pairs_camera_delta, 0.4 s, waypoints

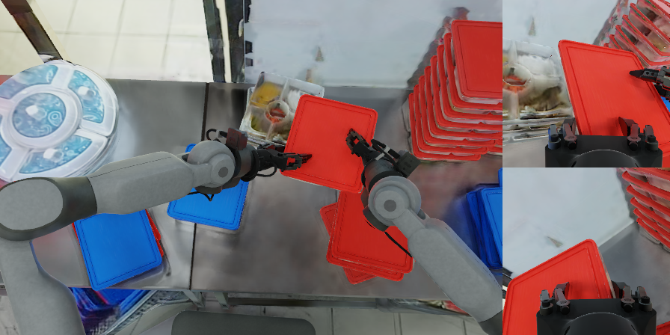R 276 -76 1100, 0 -47 88, 81 52 27, 64. L 120 -38 1094, 71 -14 69, 70 30 -65, 65. Camera 1261, 0 -41 -91

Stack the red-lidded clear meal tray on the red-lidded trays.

R: position x=-7 y=+21 z=-7 rotation rx=+0.4 ry=-2.1 rz=-2.1 grip=-11 | L: position x=+30 y=+24 z=-16 rotation rx=+0.2 ry=+1.9 rz=+0.7 grip=-12
